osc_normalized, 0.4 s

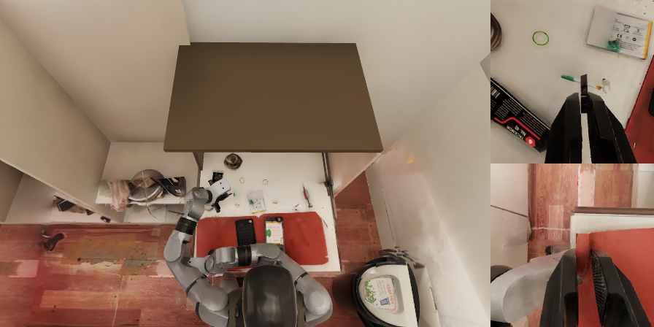R 113 213 30, -4 44 -90, 100 3 -3, 10. L 378 121 88, 31 -57 -76, -89 -46 -1, 4. Camera 56 59 1055, 43 -1 -90, -1 -100 1

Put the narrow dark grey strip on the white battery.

[0.022, -0.077, 0.130, 0.005, -0.009, -0.003, 0.33, 0.002, -0.070, -0.017, 0.000, -0.003, -0.034, 1.00]
